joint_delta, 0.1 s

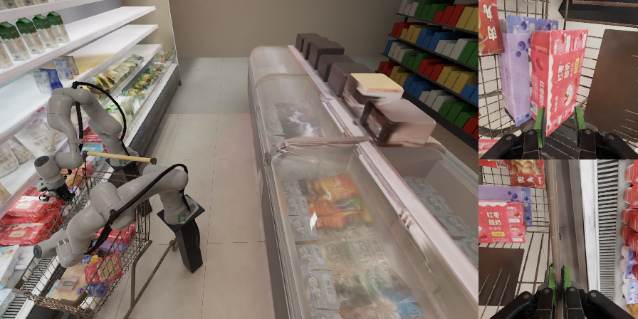R joints 23 14 14 -130 -8 142 5, 432 -85 307, 1 -3 -100, 63 -78 3, 10. L joints 27 65 -48 -105 14 116 26, 414 136 165, -64 -35 -68, -50 -49 72, 38. Camera 408 1348 1426, -57 -54 -62, -69 72 0

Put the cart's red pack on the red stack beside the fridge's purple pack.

R512530518532515501501490 L500500500500500500500499
